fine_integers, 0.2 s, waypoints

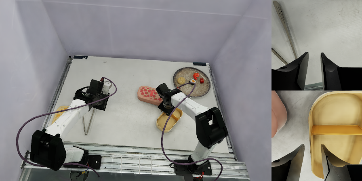R 310 -159 48, 27 -21 -94, -65 -76 -2, 33. L 291 224 121, 48 -13 -87, -26 -96 0, 25. Camera -123 32 950, 54 0 -84, 5 -100 3
31033,-15933,4817,28054,-10441,5095,3302,29116,22370,12101,29417,-3923,7877,2495

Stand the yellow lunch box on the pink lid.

31145,-15848,3770,27980,-10401,4943,2938,29128,22368,12127,29414,-3922,7891,2566
